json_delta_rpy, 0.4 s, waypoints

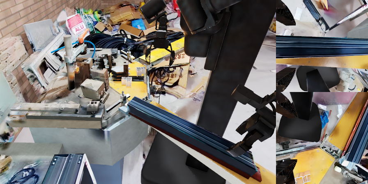R 148 49 126, -6 34 -94, 99 16 0, 105. L -229 436 101, 35 -9 -93, -29 -96 -1, 105. Camera -61 952 643, 28 -75 -60, -94 -35 1

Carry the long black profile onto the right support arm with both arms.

{"right": {"position": {"x": -15.7, "y": 9.6, "z": -5.6}, "rotation": {"roll": 0.6, "pitch": 0.1, "yaw": 0.8}}, "left": {"position": {"x": -6.9, "y": 0.8, "z": -10.1}, "rotation": {"roll": -1.3, "pitch": -2.3, "yaw": 0.0}}}
